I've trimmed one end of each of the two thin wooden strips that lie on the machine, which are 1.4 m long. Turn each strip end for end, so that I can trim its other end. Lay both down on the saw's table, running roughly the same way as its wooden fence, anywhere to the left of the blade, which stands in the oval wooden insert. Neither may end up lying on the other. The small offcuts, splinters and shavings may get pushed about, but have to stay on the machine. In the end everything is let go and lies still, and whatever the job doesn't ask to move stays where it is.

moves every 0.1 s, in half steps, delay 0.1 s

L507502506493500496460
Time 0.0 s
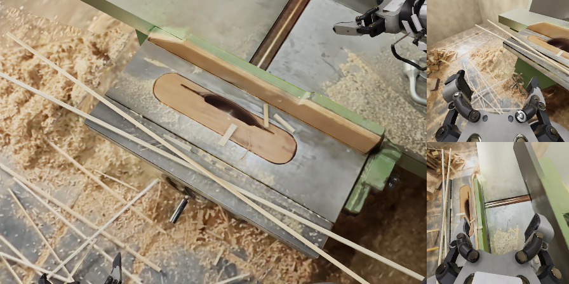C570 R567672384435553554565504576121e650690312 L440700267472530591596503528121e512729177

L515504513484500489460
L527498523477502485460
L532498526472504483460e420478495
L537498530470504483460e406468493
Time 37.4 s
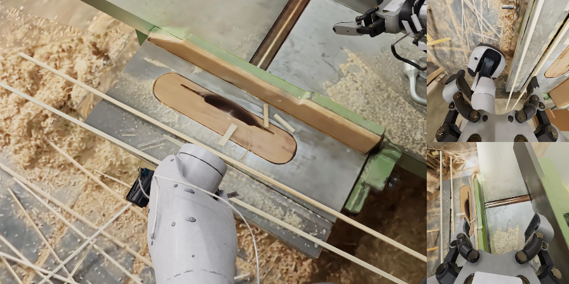C570 R567672384435553554565504576121e650690312 L492714288503600499545500589120e500605224

hold
hold
hold
hold
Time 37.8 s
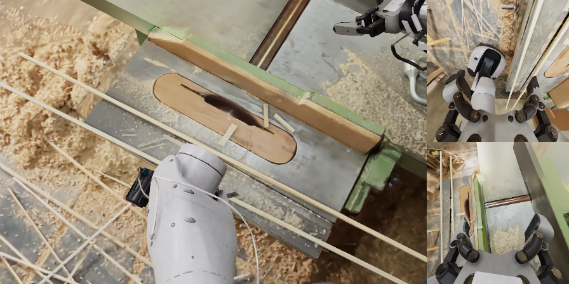C570 R567672384435553554565504576121e650690312 L492714288503600499545499589120e500604224

hold
hold
hold
hold
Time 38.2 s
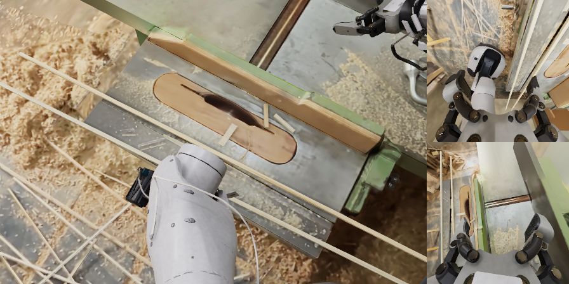C570 R567672384435553554565504576121e650690312 L492714288503600499545499589120e500604224

hold
hold
hold
hold
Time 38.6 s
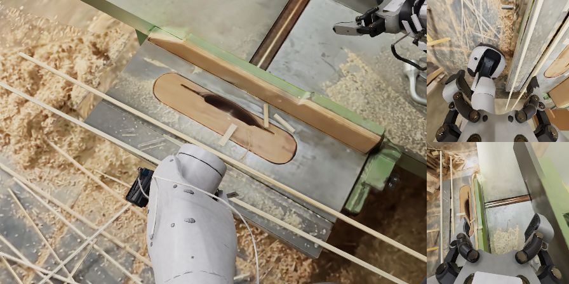C570 R567672384435553554565504576121e650690312 L492714288503600499545499589120e500604224

done
